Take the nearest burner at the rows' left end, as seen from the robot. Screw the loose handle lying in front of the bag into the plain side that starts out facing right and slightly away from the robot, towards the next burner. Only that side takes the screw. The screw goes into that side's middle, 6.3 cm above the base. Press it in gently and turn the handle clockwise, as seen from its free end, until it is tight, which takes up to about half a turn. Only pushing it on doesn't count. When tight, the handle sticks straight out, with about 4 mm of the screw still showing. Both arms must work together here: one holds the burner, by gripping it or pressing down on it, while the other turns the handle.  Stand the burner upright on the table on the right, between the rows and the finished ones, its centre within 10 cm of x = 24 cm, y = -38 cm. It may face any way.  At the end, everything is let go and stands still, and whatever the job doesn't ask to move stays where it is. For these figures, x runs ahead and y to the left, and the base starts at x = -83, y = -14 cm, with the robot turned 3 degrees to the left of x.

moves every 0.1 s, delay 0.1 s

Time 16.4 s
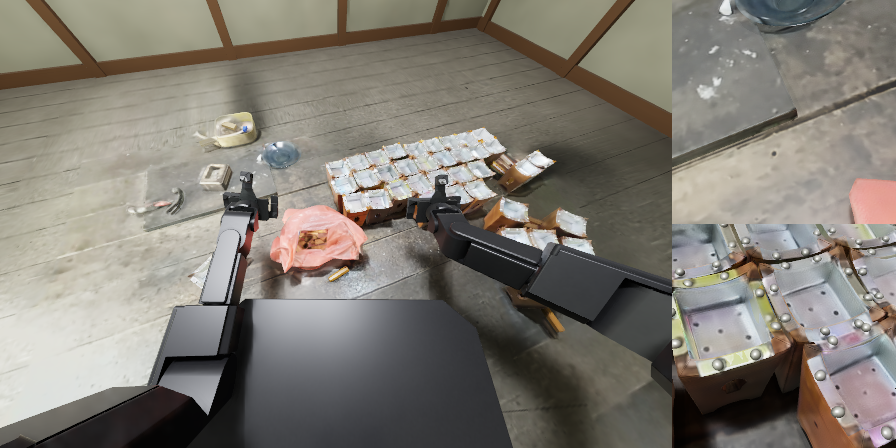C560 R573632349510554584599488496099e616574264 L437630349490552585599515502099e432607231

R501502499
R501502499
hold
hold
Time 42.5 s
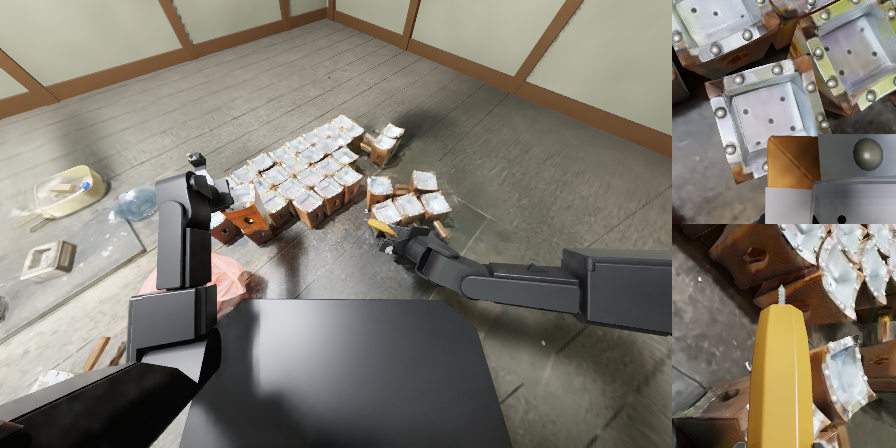C560 R536625317461551576524426562022e621563268 L426619335500588547596487524011e425604238

R494501495504498497490 L521491510502508500490
R493501495504498497490 L522492510502508499490
R496500496506499495490 L532494511502511499490e493495514
R495500496507500495490 L540496513501514499490e492493517
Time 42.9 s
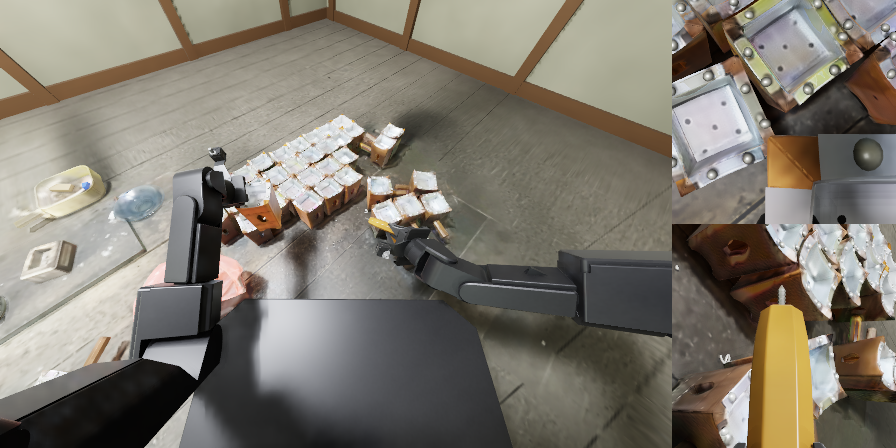C560 R537623317464547580519419556022e621564269 L437618338508588547598485511011e425604241

R495501496504499497490 L523497509501510501490
R495503496503499497490 L518497509501508500490
R498501498506500494490 L526498509500511499490
R497500498508499494490 L536497512500514499490e494492522
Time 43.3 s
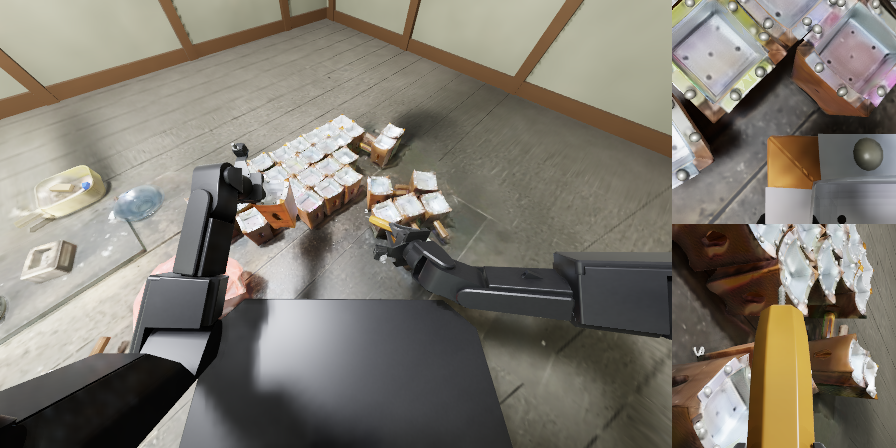C560 R537621317467542585514413548022e620565269 L448617340517587546599483496011e424602246

R496503497504499497490 L524496510501508499490e490491518
R498504497503500496490 L522498509501509501490
R499502498506500494490 L524499509501511500490
R496501498507499494490 L535497512501513499490
